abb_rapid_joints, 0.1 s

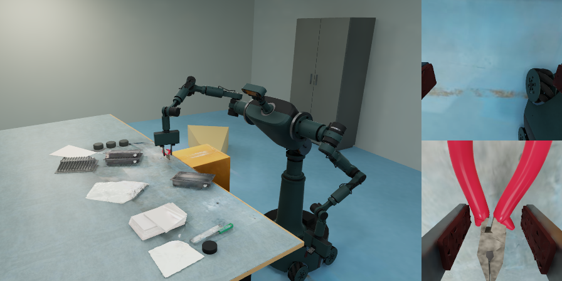R joints 59 62 136 69 117 -61 -46, 765 -414 65, -1 -1 -100, -96 27 1, 37. L joints -82 -91 105 -104 19 45 -22, 307 402 -404, 12 0 -99, 3 -100 1, 86. Base. Camera 1585 1262 826, -53 -77 -34, -83 57 0
T_ROB_R: MoveAbsJ [58.9,61.9,136.0,69.0,117.3,-61.4,-45.5], vmax, fine, tool0;
T_ROB_R: g_MoveTo 37.0;
T_ROB_L: MoveAbsJ [-82.0,-90.6,105.1,-104.0,18.6,45.5,-21.7], vmax, fine, tool0;
T_ROB_L: g_MoveTo 86.0;
Set_base [0.0,0.0,0.0];

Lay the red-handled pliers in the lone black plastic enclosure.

T_ROB_R: MoveAbsJ [58.8,62.7,136.5,68.6,117.1,-61.6,-46.9], vmax, fine, tool0;
T_ROB_R: g_MoveTo 0.0;
Set_base [0.0,0.0,-0.1];
